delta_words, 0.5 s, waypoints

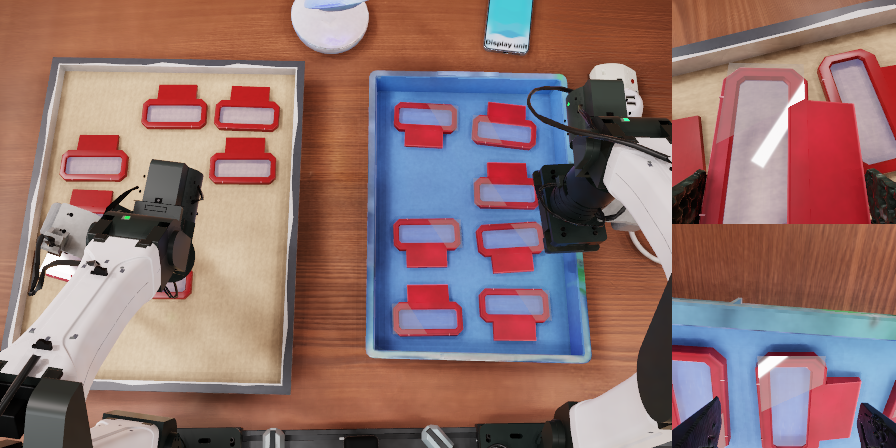R 279 829 259, -2 100 -2, 6 -2 -100, 64. L -311 799 203, -67 72 15, 28 6 96, 70. Camera 888, -1 95 30, 100 1 0

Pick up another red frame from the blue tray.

R right 0 close 1 L left 16 down 7 away 4 tipaway 4 ccw 15 tipleft 6 close 15
